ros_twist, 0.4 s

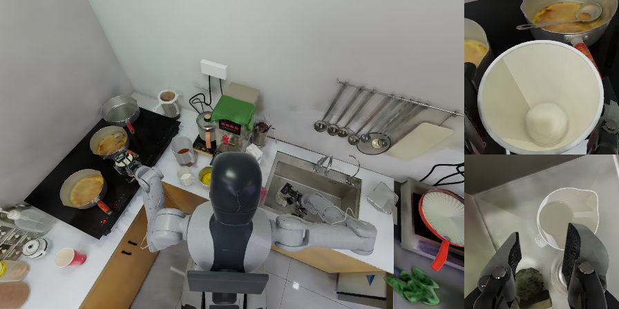R 305 -368 -4, 43 41 -80, 77 -63 9, 40. L 358 587 287, 51 81 -30, 83 -55 -9, 94. Camera -168 8 1314, 50 -1 -86, 3 -100 3

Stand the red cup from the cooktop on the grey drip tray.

right_twist: {linear: {x: 0.000, y: 0.000, z: 0.000}, angular: {x: 0.00, y: 0.00, z: 0.00}}
right_gripper: {position: 0.041}
left_twist: {linear: {x: 0.076, y: -0.121, z: 0.036}, angular: {x: -0.01, y: 0.00, z: -0.30}}
left_gripper: {position: 0.092}
